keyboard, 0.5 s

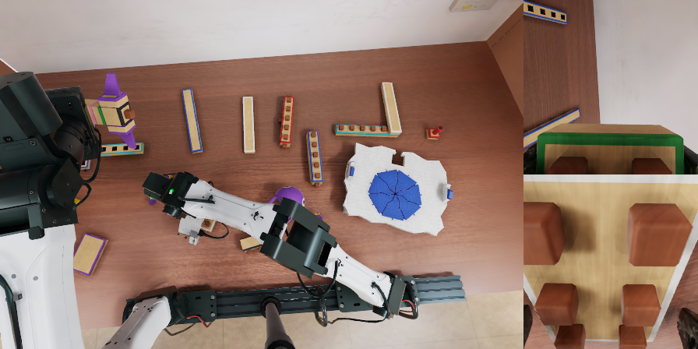R -143 769 186, 9 97 24, -93 -1 36, 90. L -320 416 257, -38 55 75, 1 -80 59, 63. Camera 786, 0 95 32, 100 0 0

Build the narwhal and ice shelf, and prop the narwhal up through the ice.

R> a1 r2 x68 L> x41
